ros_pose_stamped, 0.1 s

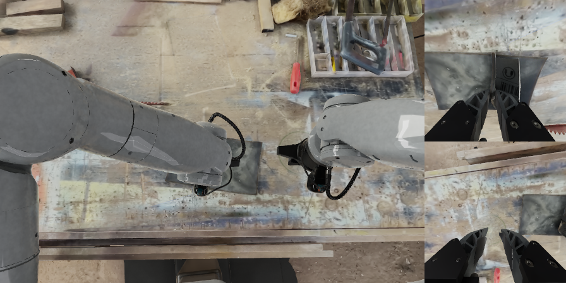R 277 -258 96, -1 0 -100, 22 98 0, 28. L 313 -42 23, 17 -4 -99, 22 98 0, 9. Camera 150 -29 839, 25 -3 -97, -8 -100 2
right_pose: {position: {x: 0.2774, y: -0.2578, z: 0.0963}, orientation: {x: -0.110, y: -0.994, z: 0.000, w: 0.003}}
right_gripper: {position: 0.0284}
left_pose: {position: {x: 0.3129, y: -0.0420, z: 0.0227}, orientation: {x: 0.110, y: 0.990, z: -0.010, w: 0.085}}
left_gripper: {position: 0.0088}

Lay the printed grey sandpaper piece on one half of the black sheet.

right_pose: {position: {x: 0.2773, y: -0.2578, z: 0.0963}, orientation: {x: -0.110, y: -0.994, z: 0.000, w: 0.003}}
left_pose: {position: {x: 0.3150, y: -0.0409, z: 0.0218}, orientation: {x: 0.106, y: 0.990, z: -0.010, w: 0.089}}
left_gripper: {position: 0.0276}
